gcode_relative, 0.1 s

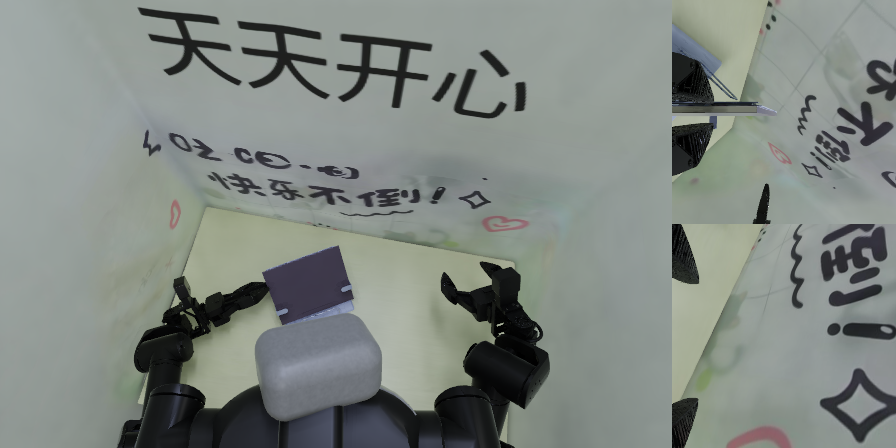R 384 -328 248, 78 24 -57, 29 -96 -1, 92. L 362 183 112, 43 -90 4, -70 -30 65, 16. Camera 50 -43 1286, 40 2 -92, 1 -100 -2

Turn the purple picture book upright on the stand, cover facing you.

T2 G91 G1 X0.0 Y-1.5 Z0.1
